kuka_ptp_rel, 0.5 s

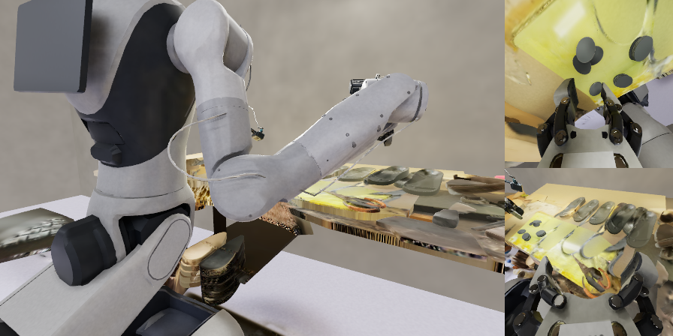R joints -106 -69 149 -117 -13 -47 76, 352 -444 193, 88 37 -30, 37 -93 -5, 126. L joints 9 -71 7 -69 -10 9 -62, 500 46 70, 7 -24 -97, -58 -80 16, 43. Camera -410 -588 235, 83 54 -17, 54 -84 -1

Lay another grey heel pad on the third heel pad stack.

L: PTP_REL {A1 0.25, A2 -2.71, A3 -0.58, A4 6.24, A5 -0.89, A6 -2.92, A7 -1.20}
L: GRIP(42.1)
